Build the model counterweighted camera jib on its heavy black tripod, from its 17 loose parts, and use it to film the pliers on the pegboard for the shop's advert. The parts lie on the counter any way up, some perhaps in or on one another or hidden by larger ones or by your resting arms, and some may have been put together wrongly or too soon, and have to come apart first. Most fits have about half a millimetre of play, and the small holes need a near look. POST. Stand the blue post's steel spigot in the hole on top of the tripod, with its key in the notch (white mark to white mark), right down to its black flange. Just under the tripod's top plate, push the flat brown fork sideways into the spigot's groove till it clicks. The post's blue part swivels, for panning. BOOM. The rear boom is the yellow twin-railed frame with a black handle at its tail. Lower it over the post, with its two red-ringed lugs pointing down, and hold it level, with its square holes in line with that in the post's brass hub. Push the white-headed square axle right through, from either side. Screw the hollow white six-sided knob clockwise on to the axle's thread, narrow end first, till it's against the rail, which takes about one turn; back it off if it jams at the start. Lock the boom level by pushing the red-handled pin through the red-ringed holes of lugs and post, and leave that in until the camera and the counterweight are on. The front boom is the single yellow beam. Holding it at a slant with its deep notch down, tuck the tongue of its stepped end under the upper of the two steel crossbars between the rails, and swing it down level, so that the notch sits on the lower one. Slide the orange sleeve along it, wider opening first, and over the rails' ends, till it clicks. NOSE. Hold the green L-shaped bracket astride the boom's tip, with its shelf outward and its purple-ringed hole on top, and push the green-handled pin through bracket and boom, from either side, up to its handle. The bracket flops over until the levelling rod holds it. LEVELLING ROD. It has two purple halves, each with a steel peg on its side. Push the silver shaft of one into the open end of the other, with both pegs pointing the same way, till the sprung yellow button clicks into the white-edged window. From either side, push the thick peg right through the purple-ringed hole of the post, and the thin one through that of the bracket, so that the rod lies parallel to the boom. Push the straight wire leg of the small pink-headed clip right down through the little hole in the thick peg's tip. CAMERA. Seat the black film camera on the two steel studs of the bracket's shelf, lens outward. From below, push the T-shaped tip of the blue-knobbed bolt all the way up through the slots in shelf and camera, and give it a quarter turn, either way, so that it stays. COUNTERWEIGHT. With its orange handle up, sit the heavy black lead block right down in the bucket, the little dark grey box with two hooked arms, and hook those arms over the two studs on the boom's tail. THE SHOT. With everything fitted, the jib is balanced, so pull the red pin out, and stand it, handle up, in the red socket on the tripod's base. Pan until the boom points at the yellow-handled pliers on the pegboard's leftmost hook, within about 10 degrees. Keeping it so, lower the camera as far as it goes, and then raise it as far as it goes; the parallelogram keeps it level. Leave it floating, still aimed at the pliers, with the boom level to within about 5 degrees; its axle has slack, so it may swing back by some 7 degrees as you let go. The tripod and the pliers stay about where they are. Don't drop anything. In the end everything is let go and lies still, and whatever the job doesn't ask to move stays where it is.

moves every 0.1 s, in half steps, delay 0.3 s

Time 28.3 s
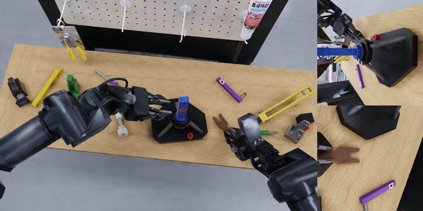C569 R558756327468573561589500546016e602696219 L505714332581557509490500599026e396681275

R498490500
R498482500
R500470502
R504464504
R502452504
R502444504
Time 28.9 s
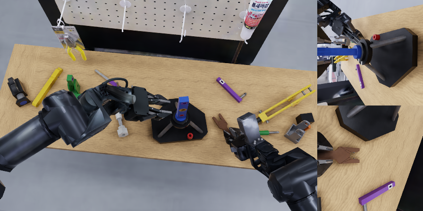C569 R557754326468574560589500546016e602696219 L505714332581557509490500599026e396681275

R503462506
R503484506
hold
hold
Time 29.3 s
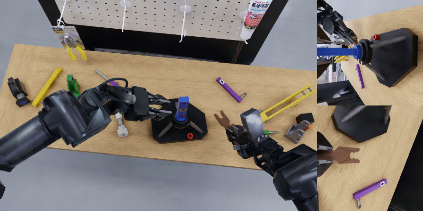C569 R557746327468573560589500546016e604694220 L505714332581557509490500599026e396681275

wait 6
R484494478 L472494497
R467490455 L443488494
R458490442500500504490 L427488496
R472494461 L449494495
R479490458498502502490 L449494495
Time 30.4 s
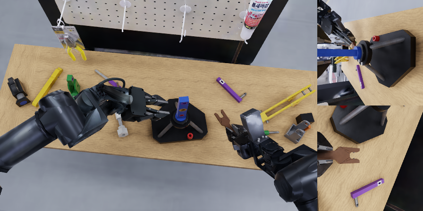C569 R556744324469573561589499546016e604694218 L502713331582557508490500600026e394680274

R482484448498504502490 L441488492
R478480440498504502490 L427488496
R485488457 L449494495
R490476463500506502490 L447494496
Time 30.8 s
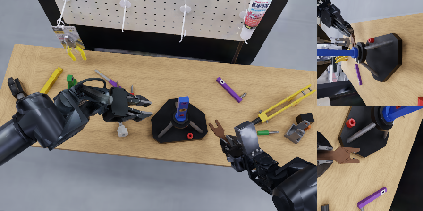C569 R550741315469573561590501545016e603695212 L490710330582557508490500600026e385675268

R494462458502512500490 L439490492
R491454455504512500490 L425488496
R493468469502508500490 L449494495
R475480471497516494490 L478502498
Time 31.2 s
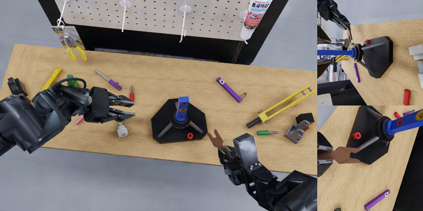C569 R548736305471573562592502540016e602696205 L478708329582557508490500600026e378670262

R456482462493526489490 L498504498
R457484478498514496490e458534521
R461510508498510496490e489510533
R456538517491512491490
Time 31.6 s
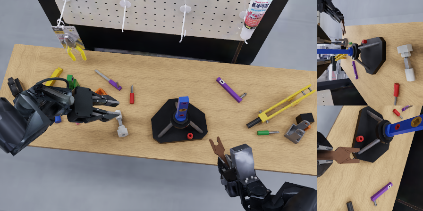C569 R545731297483575564596498529016e595702202 L470706329581558509489500599026e373665258

R440544518489510495490
R438538523494510501490e466518540
R438534523498510504490e473512529
R444530518498508504490
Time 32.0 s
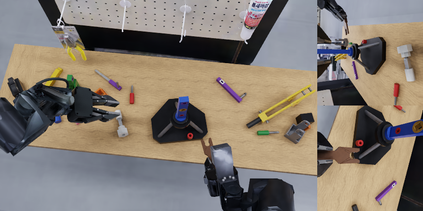C569 R537733299493577563598493518016e585709209 L470706329581558509489500599026e373665258

R457520511498504504490
R467514508500506504490
R466512504502508504490
R464512498502506504490
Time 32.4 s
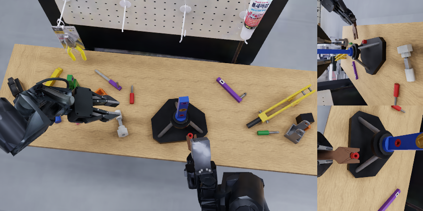C569 R526739303496578563599495511016e577713214 L470707328581557509490500599026e373665258

R470512497500504504490
R476510497500502504490
R482508498500502504490
R482508498
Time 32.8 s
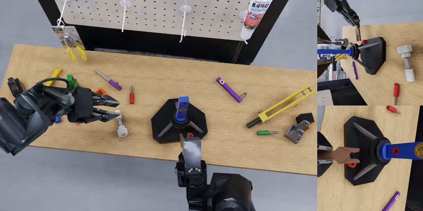C569 R520741305498576565600497506016e572715214 L470707328581557509490500599026e373665258

R484502502508510501490
R486498503516516502490
R479498494515512504490
R487502493506506501490
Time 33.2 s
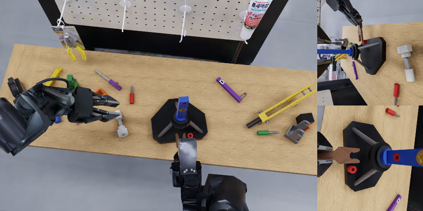C569 R518742306500575566600498503016e570715212 L470707328581557509490500599026e373665258

R491504493
R496502498
R496502498
R498502498
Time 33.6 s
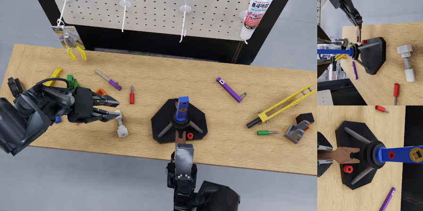C569 R516741306504569572600499495016e568716209 L470707328581557509490500599026e373665258

R498502498
R498502498
R498502498
R498502498
R498502498
R498502498
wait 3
R500500502502498500490
hold
R504500518
R503500530
R503498526
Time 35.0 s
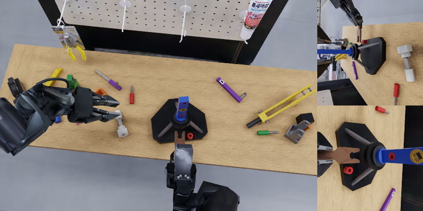C569 R515741306503569573600500496016e568716209 L470707328581557509490500599026e373665258

R502496520
R502494520
R504492522
R504496516e512496517
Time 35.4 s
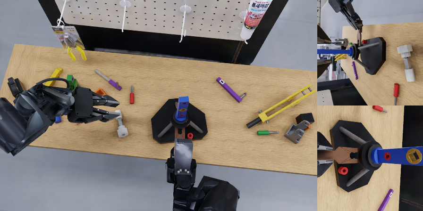C569 R515741310503569573600500496016e568716212 L470707328581557509490500599026e373665258

R501496514e514496517
R501496514
R501496512
R501498512
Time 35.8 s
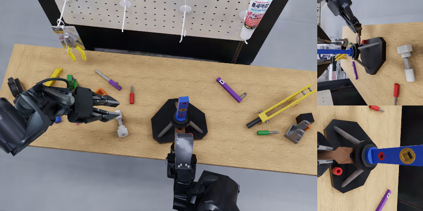C569 R516741313503569573600500496016e568716215 L470707328581557509490500599026e373665258

R501498512
R501498510
R501498506
R501496506
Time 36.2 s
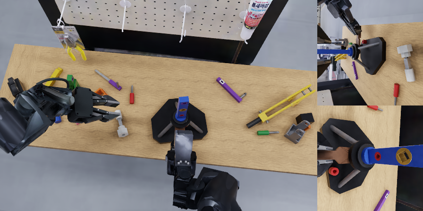C569 R516741315503569573600500496016e568716217 L470707328581557509490500599026e373665258

R501496506
R501496506
R501496506
R501496506
R501496506
R501496506
R501496506
R501496506
R501496506
R501496506
R500496500
R501498494
R501498494
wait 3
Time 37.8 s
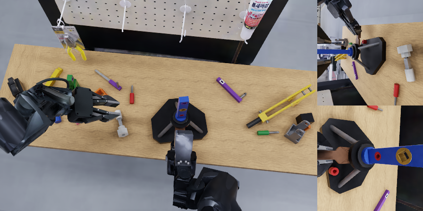C569 R516741315503569573600500496016e568716217 L470707328581557509490500599026e373665258

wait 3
R500500502502500500490
R500500504
R498500504
R499500506
R499500508
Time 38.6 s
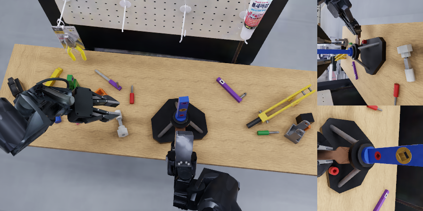C569 R516740315503568573600500496016e569716217 L470707328581557509490500599026e373665258

R501500506
Re507498509
Re509498507
hold
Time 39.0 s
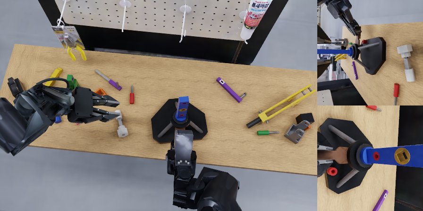C569 R516740315503568573600500496016e569716217 L470707328581557509490500599026e373665258

hold
hold
hold
R500502502
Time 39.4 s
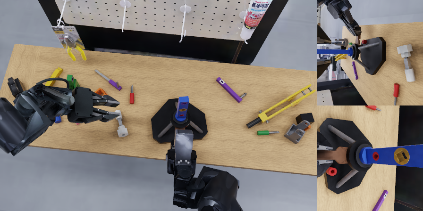C569 R516740316503568573600500496016e569715218 L470707328581557509490500599026e373665258

R501502506
R501502510
R501502512
R501502512
R501502512
R501502514
R501502514
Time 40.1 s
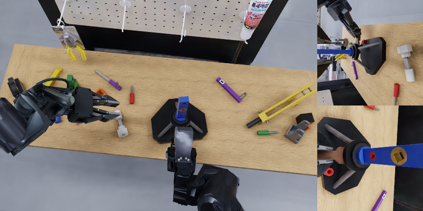C569 R516740318503568574600500496016e569715220 L470707328581557509490500599026e373665258

R501502512e508496515
R501502506e509496511
R501500506
R501500506
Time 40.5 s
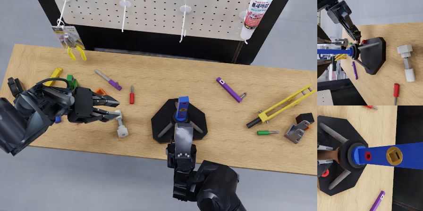C569 R516740320503568573600500496016e569715222 L470707328581557509490500599026e373665258

R500498504
R500498504
R500498504
R500498504
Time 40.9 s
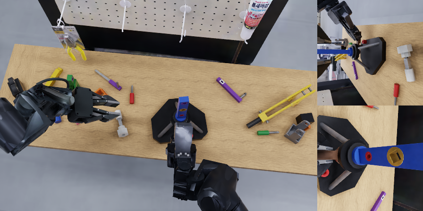C569 R516741320503568573600499496016e570715223 L470707328581557509490500599026e373665258

R500498504
R500498504
R500498504
R500498504
R500498504
R500498504
R500498504502500500514 L498510504491488507500
R502498504502500500511 L497522510483474512500
R502498504502500500509 L501518512483472512500
L499518512483474512500
R499492494 L499518512483474512500
R499484486 L499520514483472512500
R498480480 L500518516483472512500
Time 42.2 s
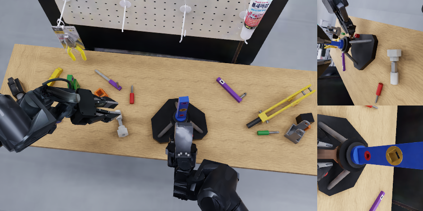C569 R516741321504568574600499496025e570714223 L469712330575565514474509596026e374666260

R500480480 L500518516483472512500
R499472472 L500518516483470510500
R498464462 L499520514483470510500
R499476476 L499522514483472512500
